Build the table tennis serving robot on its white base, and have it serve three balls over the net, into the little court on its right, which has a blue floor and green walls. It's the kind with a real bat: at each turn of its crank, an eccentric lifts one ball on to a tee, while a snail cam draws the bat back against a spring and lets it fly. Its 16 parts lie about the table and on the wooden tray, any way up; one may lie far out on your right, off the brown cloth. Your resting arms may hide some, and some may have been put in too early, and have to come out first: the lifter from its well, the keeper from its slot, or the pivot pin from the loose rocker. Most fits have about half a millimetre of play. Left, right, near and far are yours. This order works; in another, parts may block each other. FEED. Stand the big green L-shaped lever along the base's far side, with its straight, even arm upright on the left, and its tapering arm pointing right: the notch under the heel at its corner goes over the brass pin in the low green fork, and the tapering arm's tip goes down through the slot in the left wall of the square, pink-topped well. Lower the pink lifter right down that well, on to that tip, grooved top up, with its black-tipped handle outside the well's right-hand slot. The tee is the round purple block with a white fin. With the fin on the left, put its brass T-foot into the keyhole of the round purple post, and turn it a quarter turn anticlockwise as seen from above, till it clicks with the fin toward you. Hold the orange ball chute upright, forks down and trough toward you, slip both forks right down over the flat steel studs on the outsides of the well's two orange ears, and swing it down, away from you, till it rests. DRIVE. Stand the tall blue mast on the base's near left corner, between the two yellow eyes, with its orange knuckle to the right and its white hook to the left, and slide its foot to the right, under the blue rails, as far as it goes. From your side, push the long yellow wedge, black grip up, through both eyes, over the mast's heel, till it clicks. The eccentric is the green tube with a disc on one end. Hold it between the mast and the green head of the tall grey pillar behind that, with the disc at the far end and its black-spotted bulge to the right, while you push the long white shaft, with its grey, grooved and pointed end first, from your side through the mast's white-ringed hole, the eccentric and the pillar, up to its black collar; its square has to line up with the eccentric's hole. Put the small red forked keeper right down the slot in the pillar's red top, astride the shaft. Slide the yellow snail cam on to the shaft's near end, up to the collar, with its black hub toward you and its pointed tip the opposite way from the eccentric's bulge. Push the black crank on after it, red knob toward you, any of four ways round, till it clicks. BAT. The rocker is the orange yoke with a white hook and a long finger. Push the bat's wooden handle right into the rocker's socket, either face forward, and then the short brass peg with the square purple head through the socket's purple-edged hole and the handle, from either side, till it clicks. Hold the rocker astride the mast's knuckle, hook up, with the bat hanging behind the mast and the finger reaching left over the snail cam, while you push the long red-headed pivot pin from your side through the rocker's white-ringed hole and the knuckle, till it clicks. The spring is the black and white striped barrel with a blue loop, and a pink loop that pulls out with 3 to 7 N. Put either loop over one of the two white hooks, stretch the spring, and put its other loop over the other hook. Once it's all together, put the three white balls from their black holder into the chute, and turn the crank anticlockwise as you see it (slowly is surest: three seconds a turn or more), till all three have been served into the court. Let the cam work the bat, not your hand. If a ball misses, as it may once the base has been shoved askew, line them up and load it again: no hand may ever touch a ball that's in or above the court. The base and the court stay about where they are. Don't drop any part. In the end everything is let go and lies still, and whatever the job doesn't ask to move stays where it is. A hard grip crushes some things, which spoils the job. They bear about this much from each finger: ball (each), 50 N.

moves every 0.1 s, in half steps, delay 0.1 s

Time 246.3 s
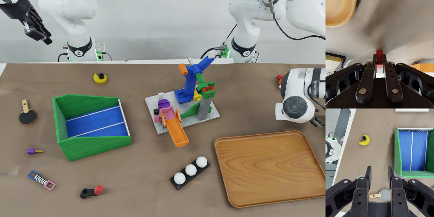C555 R409641415531594511532501405031e403587524 L658720399559570540444501583014e608597464

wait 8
L500478500
L500456498
L500422498
L500390500
L470376501493504522490
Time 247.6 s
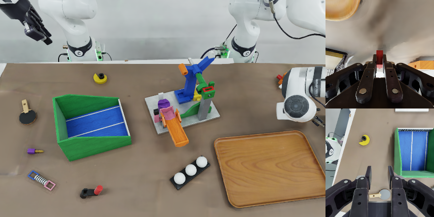C555 R409641414531594511532501405031e403587524 L659715398560570540443502582014e608595468

L440376504489506542490
L394380509482508559490
L359382515480508569490
L337388519478510571490
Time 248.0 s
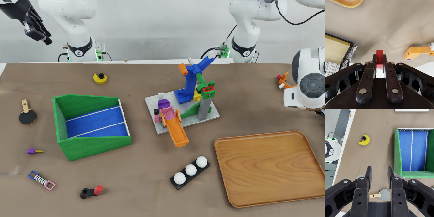C555 R409641414531594511532501405031e403587524 L649698395545584532446497584014e610589480

L327394520478510569490
L321402520478512565490
L321408520478512563490
L317412518476512561490
